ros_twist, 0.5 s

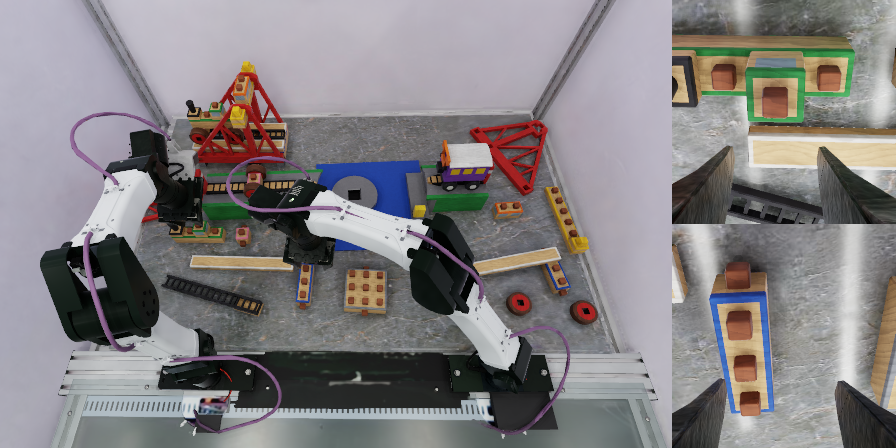R 220 85 88, 23 -5 -97, -13 -99 2, 53. L 320 371 108, 35 0 -94, -1 -100 -1, 39. Camera -110 4 850, 49 3 -87, 1 -100 -3

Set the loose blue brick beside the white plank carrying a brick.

right_twist: {linear: {x: -0.001, y: 0.017, z: -0.026}, angular: {x: 0.01, y: 0.02, z: 0.05}}
right_gripper: {position: 0.053}
left_twist: {linear: {x: 0.000, y: 0.000, z: 0.000}, angular: {x: 0.00, y: 0.00, z: 0.00}}
left_gripper: {position: 0.039}
